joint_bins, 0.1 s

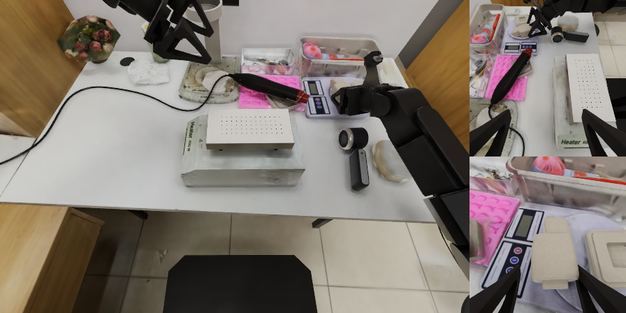R joints -21 32 19 -87 -36 -3 46, 660 -288 61, 77 17 -62, 20 -98 -1, 60. L joints 99 -38 -110 82 84 -47 -22, 583 76 262, 0 -74 -67, -100 0 0, 80. Torso joints 80. Base. Camera 218 25 485, 50 0 -87, 0 -100 0

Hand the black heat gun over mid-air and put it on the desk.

127 130 126 122 126 127 131 174 128 128 128 128 128 128 128 204 128 128 128 128
